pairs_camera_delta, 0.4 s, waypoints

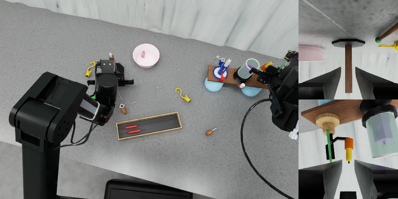R 413 -98 644, 29 -58 76, -90 -44 1, 20. L -146 -116 771, -3 -69 72, -100 1 -3, 29. Camera 743, 2 -36 -93

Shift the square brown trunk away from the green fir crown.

R: rotation rx=+0.0 ry=+0.1 rz=+0.0 grip=-1 | L: position x=-1 y=-23 z=+24 rotation rx=+0.2 ry=+0.2 rz=+0.0 grip=+1
